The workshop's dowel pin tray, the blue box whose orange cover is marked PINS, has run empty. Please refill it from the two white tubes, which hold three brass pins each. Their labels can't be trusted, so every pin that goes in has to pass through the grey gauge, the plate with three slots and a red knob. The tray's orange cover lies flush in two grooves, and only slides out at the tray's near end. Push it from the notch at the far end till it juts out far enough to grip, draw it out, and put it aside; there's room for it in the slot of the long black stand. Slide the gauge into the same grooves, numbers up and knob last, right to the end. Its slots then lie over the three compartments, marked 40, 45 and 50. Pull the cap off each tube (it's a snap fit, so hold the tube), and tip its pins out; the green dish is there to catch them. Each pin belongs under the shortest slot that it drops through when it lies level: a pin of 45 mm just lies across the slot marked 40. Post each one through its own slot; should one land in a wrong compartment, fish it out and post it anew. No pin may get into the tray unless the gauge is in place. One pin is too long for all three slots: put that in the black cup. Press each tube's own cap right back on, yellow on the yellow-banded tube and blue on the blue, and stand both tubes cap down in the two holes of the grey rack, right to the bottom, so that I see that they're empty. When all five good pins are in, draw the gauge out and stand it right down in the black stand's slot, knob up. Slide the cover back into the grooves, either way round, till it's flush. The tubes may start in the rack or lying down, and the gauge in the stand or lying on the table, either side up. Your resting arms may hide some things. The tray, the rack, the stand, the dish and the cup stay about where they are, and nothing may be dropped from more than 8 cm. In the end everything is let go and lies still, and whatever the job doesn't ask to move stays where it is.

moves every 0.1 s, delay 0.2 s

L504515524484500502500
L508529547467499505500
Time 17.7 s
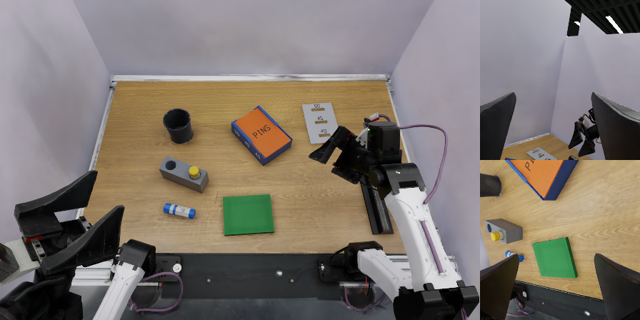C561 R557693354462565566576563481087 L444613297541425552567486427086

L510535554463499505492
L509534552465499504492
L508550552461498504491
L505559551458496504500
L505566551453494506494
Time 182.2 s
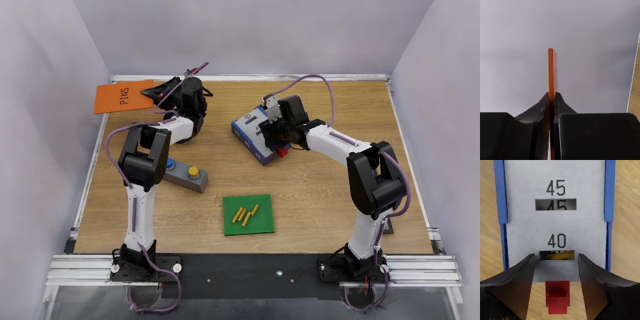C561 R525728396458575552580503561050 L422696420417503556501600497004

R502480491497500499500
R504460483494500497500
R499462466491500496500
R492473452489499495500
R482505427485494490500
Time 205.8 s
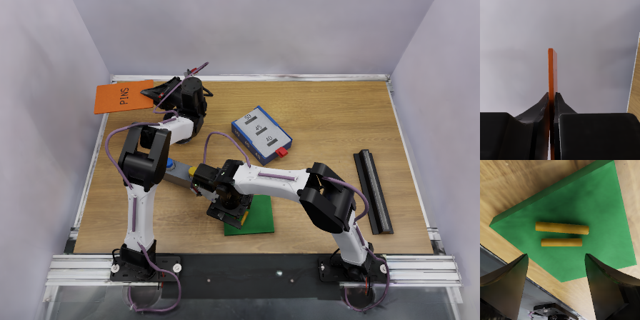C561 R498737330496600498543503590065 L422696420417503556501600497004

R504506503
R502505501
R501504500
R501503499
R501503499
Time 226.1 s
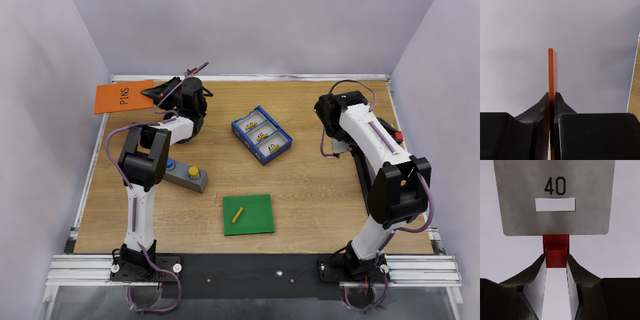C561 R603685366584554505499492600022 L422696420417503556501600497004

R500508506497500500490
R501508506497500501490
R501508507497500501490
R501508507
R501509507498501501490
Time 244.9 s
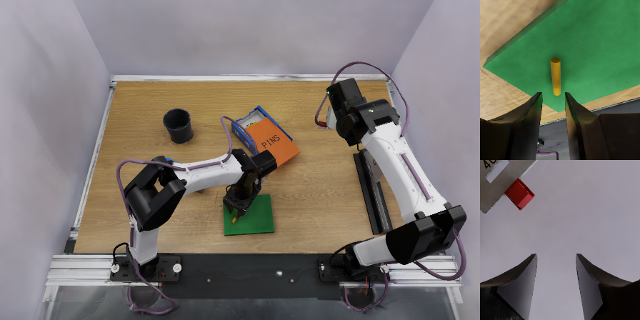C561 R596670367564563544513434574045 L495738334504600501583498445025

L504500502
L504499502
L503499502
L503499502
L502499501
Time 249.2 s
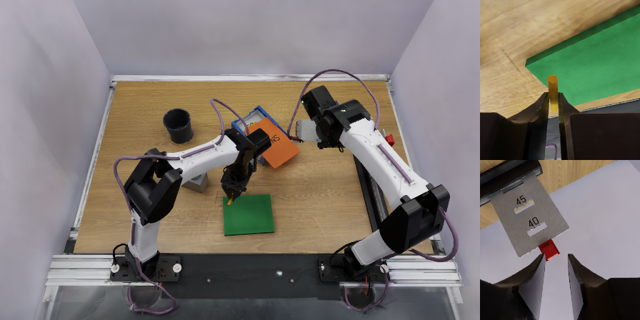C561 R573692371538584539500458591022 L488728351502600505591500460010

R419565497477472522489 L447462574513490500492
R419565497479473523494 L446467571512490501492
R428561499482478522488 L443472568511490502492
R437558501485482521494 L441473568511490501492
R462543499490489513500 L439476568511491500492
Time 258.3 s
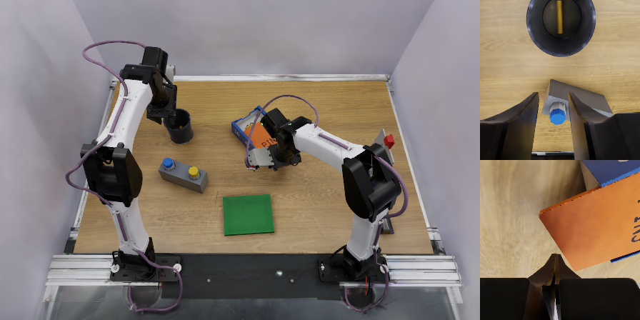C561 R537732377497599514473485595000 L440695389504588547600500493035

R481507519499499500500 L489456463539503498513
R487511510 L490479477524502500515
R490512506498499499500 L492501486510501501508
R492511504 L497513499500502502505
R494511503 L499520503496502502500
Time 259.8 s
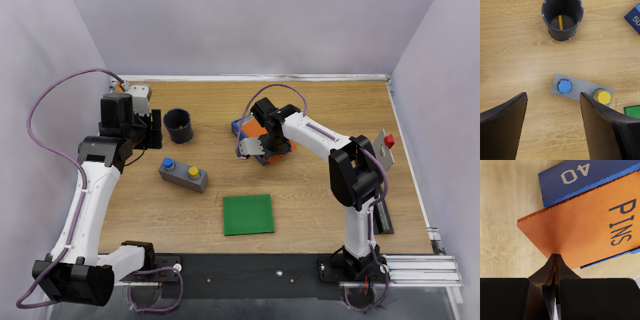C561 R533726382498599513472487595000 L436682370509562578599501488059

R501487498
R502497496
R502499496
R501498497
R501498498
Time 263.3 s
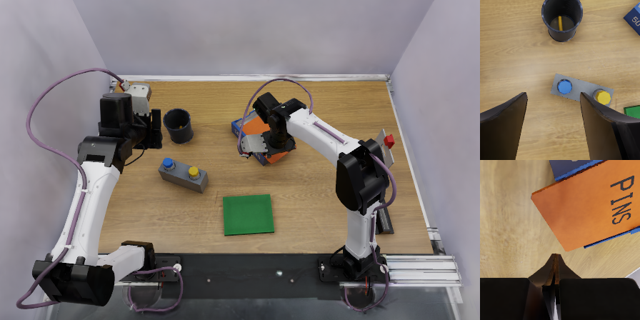C561 R533719381497599515473485595000 L436682370509562578599500488059

R502498498
R501498499
R501498500
R501498500
R501498500
R501498500
R501498500
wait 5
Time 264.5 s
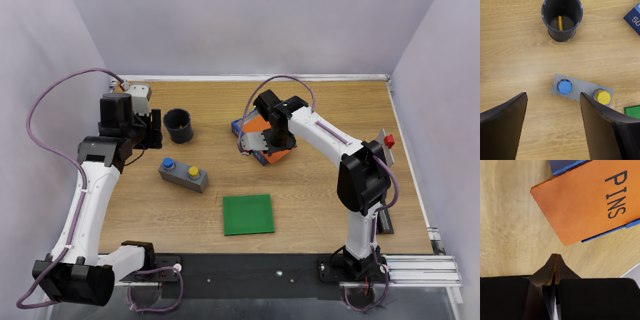C561 R533718381497599515473485595000 L436682370509562578599500488059

hold
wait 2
R503521498501500501500
R505541496503500503500
R506550495502500502500
R502544502503500502500
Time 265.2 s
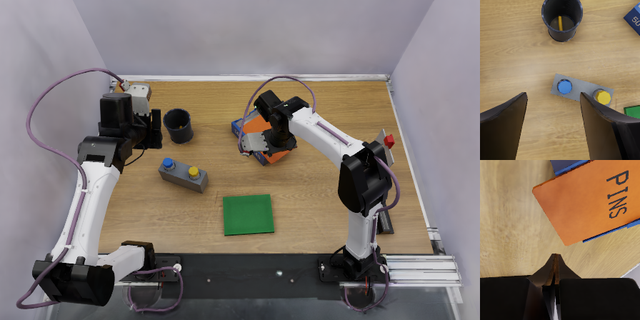C561 R535723378497599513472487595000 L436682370509562578599500488059

R490525517504500502500
R485516523503499501500
R480510527
R478508531
R481505526501499500500
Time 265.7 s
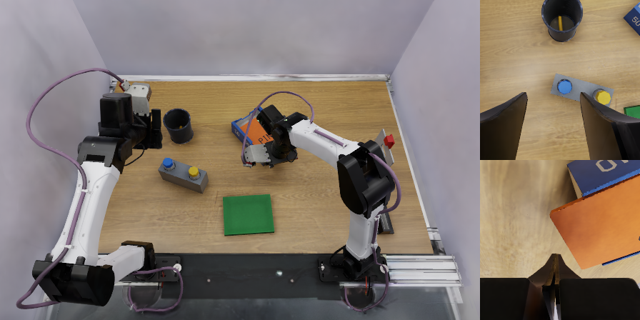C561 R534731380496599515473485595000 L436682370509562578599500488059

R486506519500499500500
R492508510499499499500
R493509508499499499500
R495511505
R497512503
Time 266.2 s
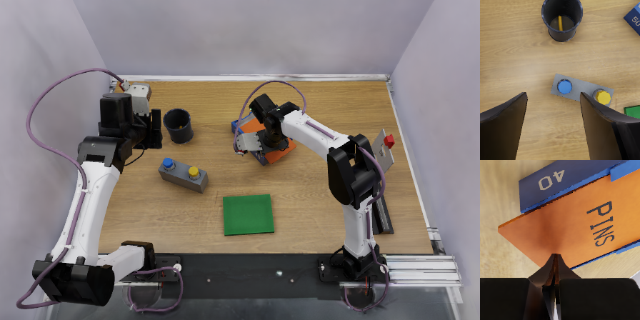C561 R528729388493598519474480594000 L436682370509562578599500488059

R498513502
R498513502
R511508485495499496500
R523503468493500495500
R526483465492500494500
R524458469494500496500
R510456487499500499500
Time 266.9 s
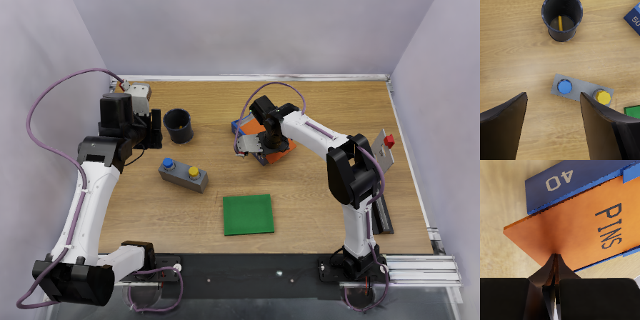C561 R532730383497599514473486595000 L436682370509562578599500488059

R501467500502500501500
R499485501
R501496500
R502499499
hold
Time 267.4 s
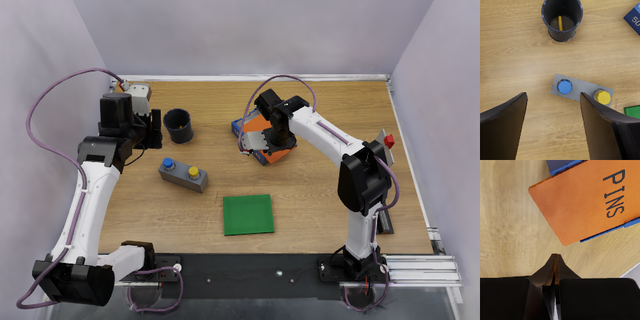C561 R533719381496599515473485595000 L436682370509562578599500488059

hold
hold
hold
R509478495501518511514
R518458489502536521512
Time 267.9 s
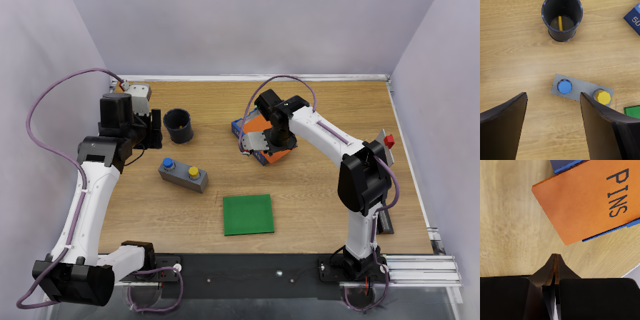C561 R534718381497599514473486595000 L436682370509562578599500488059

R530447487505549528519
R539445487509554530509
R541457486510552528514
R539469489510550526508
R536476495510549524512
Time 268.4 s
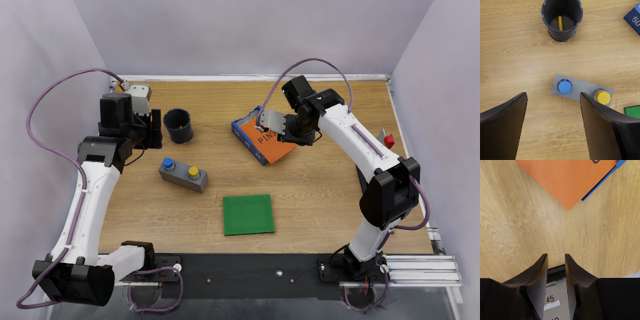C561 R547700376481594529525476594022 L436682370509562578599500488059

R535475498512549524508
R532474500514548525512
R530474500515548526508
R527475501515547527513
R524477503516546528508
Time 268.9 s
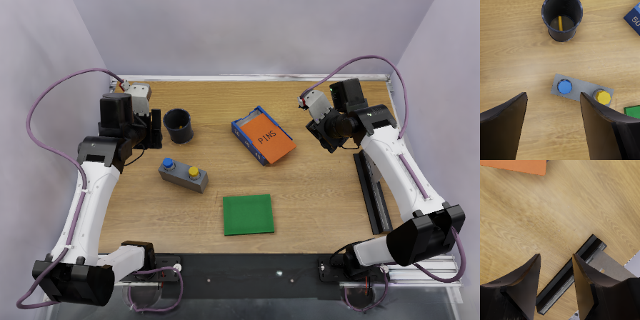C561 R562690370480583553577480560041 L436682370509562578599500488059

R520481504514541527513
R517483504514536526508
R512488505510524517509
R508494506507513508500
R504498509505506503500
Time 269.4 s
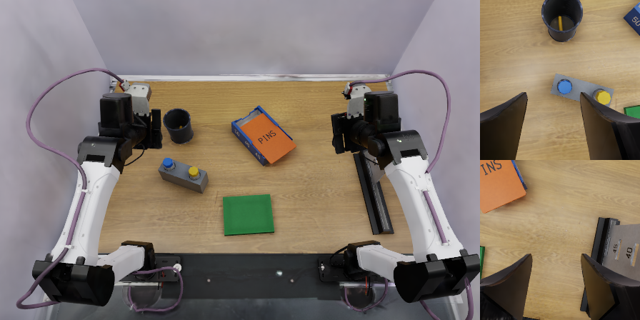C561 R571682366486569571598501518057 L436682370509562578599500488059

R503502510503504501500
R502502510503504501500
R502502510503504500500
R502502510503504500500
R503502510503503500500
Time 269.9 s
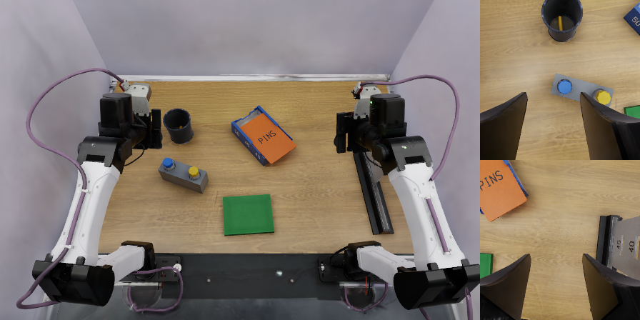C561 R571682366487568572599503515059 L436682370509562578599500488059

R503501509503503500500
R502500508503502500500
R501500506
R501500503
hold
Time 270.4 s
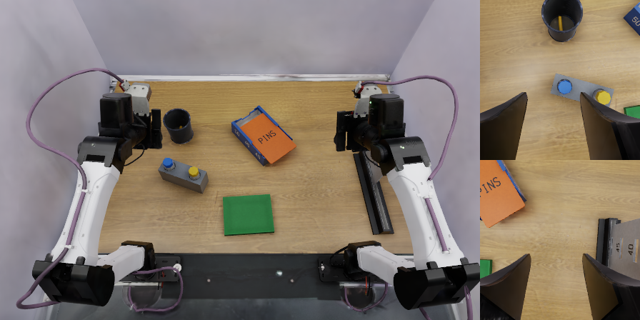C561 R571682368489565575599503513059 L436682370509562578599500488059

hold
hold
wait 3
R480521508496491499482
R460542516494481499482
R443564520490473498471
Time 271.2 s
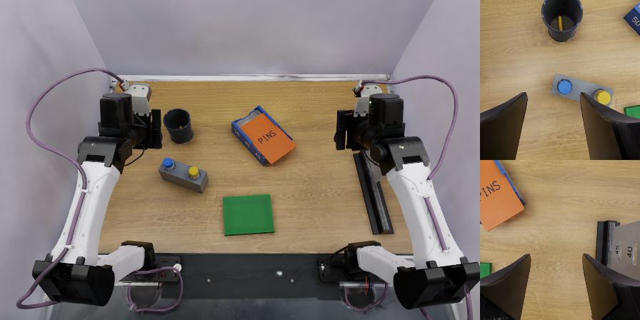C561 R571682369489565575599503512055 L436682370509562578599500488059

R431571519490467497483
R429562518493465497474
R428553518496465497484
R433549518498469498478
R438548517499473498488
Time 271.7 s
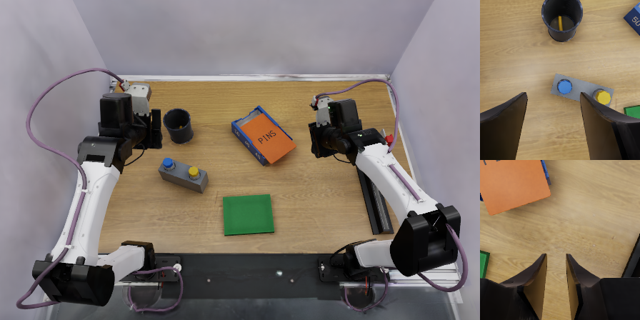C561 R551711376472579554591503542012 L436682370509562578599500488059

R458540513502482500495
R474533511504489502500
R487521506505494503500
R491515503504496503500
R492507501502496502500
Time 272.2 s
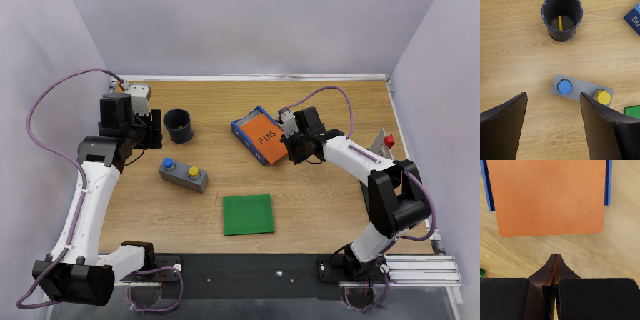C561 R539731379466583545582502558000 L436682370509562578599500488059

R493503499501496502500
R494500498500496501500
R494500496499496501500
R495501496499496501500
R495501496499496501500
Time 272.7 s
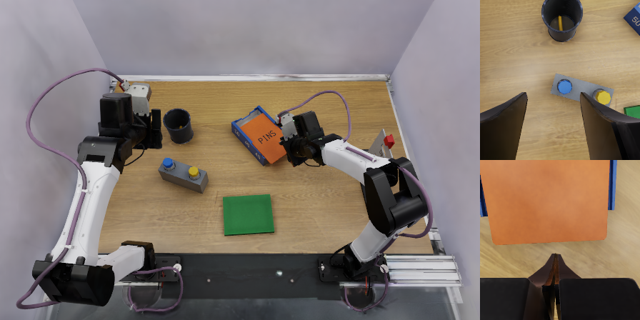C561 R539733380466582546582502558000 L436682370509562578599500488059

R495501496499496501500
R495501496499496501500
R495501496499496501500
R495501496499497501500
R496501496
R497501497
R498501497
R498500498
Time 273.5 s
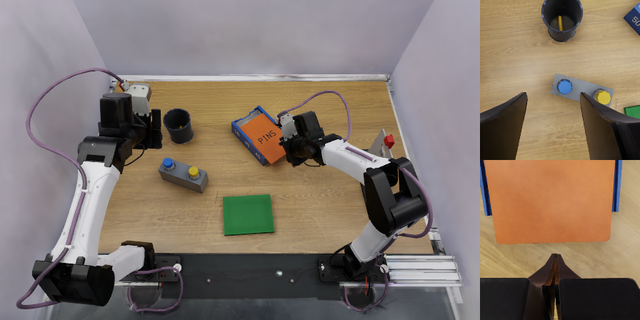C561 R538733379464582545580503559000 L436682370509562578599500488059

R498500498
hold
hold
hold
hold
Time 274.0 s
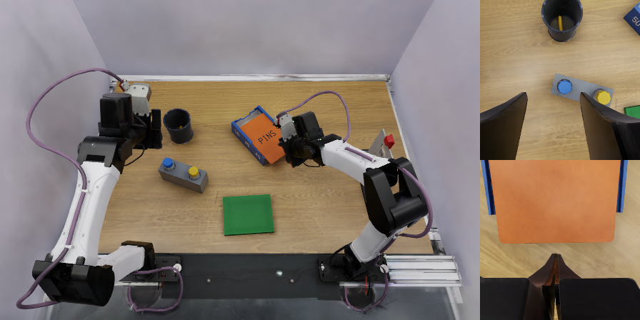C561 R537733379463582544580503560000 L436682370509562578599500488059

hold
R497500506
R492499512
R489498516
R487494519
R488491519503501501500
R489491519503502501500
R490492520502502500500
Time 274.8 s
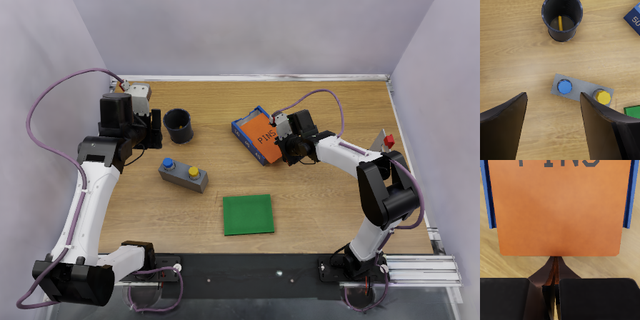C561 R534735382463583542579504562000 L436682370509562578599500488059

R489492521502502500500
R491492519502503500500
R493492515503503501500
R496492511502503501500
R498492510503503501500
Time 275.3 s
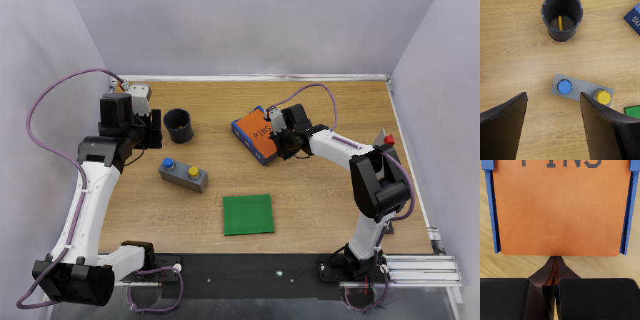C561 R530735386462583542578504562000 L436682370509562578599500488059

R499491510503503500500
R499492510503503500500
R499491510503503500500
R499491510503503501500
R498492509503502501500
R498493509503502501500
R498494508503501501500
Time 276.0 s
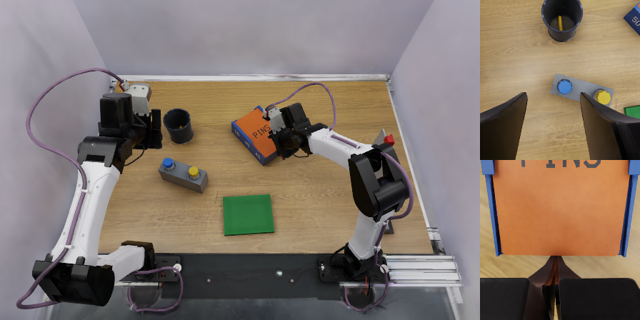C561 R530734387463583542579504561000 L436682370509562578599500488059

R498494508503501501500
R497494507503500501500
R497495507503500501500
R497495507503500502500
R497495507503500502500
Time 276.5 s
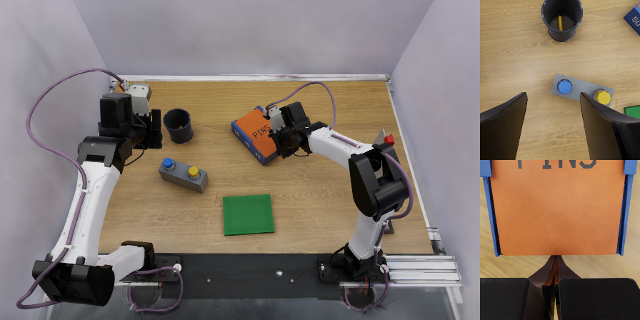C561 R531734387464584542580504560000 L436682370509562578599500488059

R497496507503500502500
R510472493504500502500
R522448479504501503500
R534430473505505502514
R545425465502508500510
R566443455498517498525
R581463448495523496515
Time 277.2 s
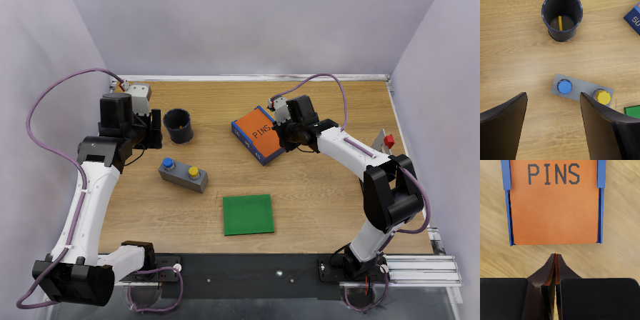C561 R534712387460573555581500559011 L436682370509562578599500488059

R587468447495530499526
R585467448497532501515
R573469454497531505523
R565477459496529507514
R543494469493520505516
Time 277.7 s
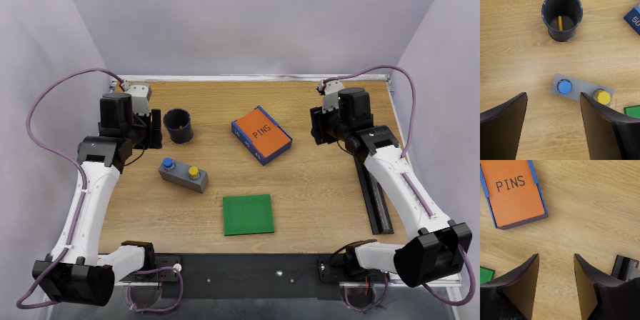C561 R560684377478560577596498529044 L436682370509562578599500488059

R524507476492511502507
R510519480490504500505
R505525481488501499500
R505524482488501499500
R505524482488501499500
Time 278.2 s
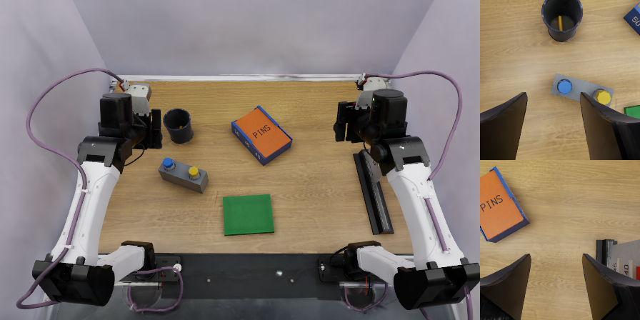C561 R570676373487555582599503513059 L436682370509562578599500488059

R505524482489501499500
R504522484490501500500
R503519486491501500500
R502515489493500500500
R501509493496500500500
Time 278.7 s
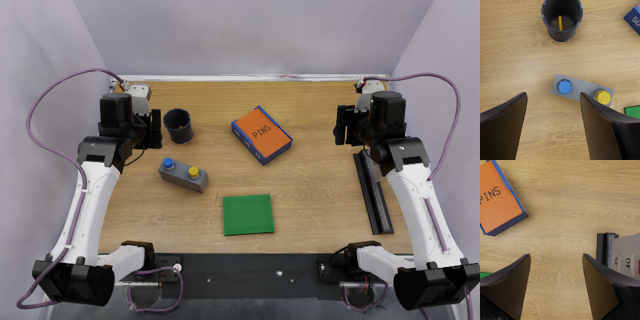C561 R571680370488560579599503513059 L436682370509562578599500488059

R501504497
hold
R500498501
R499498502
R499498502
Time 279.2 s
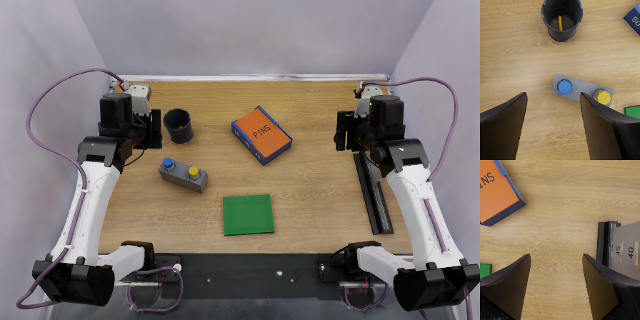C561 R571682369488564576599503512059 L436682370509562578599500488059

R499498502
R499498502
R499498502
R499498502
R499498502
R499498502
R499498501
R499498501
R500499501
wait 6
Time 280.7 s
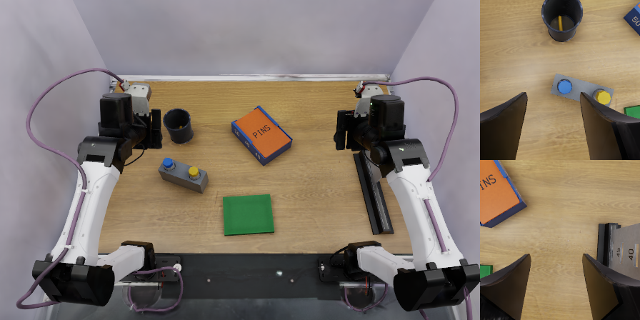C561 R571682369488563577599504512059 L436682370509562578599500488059

hold
hold
hold
hold
hold
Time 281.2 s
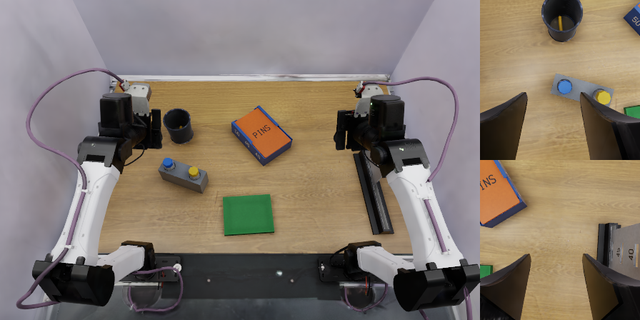C561 R571682369488563577599504512059 L436682370509562578599500488059

done
